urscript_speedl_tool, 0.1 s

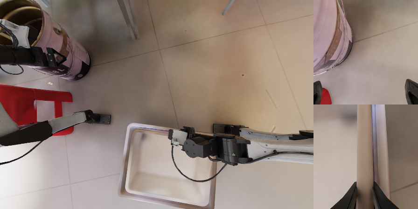R 70 538 -100, -60 80 0, 13 9 99, 18. L -482 403 257, 2 88 47, 100 1 -8, 98. Camera 715, -4 99 11, 100 4 0

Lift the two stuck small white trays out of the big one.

speedl(in_tool([0.002, -0.001, -0.004, 0.00, 0.00, 0.00]), a=5) # right
rq_move(255) # right
speedl(in_tool([0.000, 0.000, 0.000, 0.00, 0.00, 0.00]), a=5) # left
rq_move(0) # left
